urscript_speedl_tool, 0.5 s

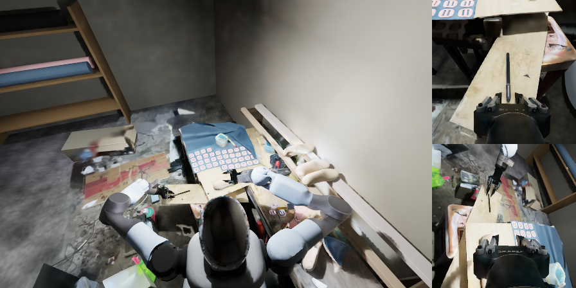R 20 981 605, -65 65 39, -13 -60 79, 41. L -366 1260 618, 54 82 18, 31 0 -95, 31. Camera 1200, -2 74 67, 100 3 0

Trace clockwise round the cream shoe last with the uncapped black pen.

speedl(in_tool([0.000, 0.000, 0.000, 0.00, 0.00, 0.00]), a=5) # right
rq_move(153) # right
speedl(in_tool([0.009, -0.004, -0.021, 0.00, 0.00, 0.00]), a=5) # left
rq_move(162) # left
